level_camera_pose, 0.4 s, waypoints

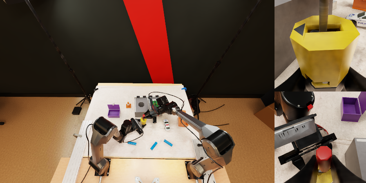R 37 740 368, -80 59 -4, -9 -4 100, 16. L 25 855 366, 78 38 49, 53 0 -84, 46. Camera 876, -2 77 63, 100 3 0
R509685342420559496491496600016 L506714341578538549553500416046

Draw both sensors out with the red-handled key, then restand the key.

R510685341425558469457492590000 L506714341578538549554500416001
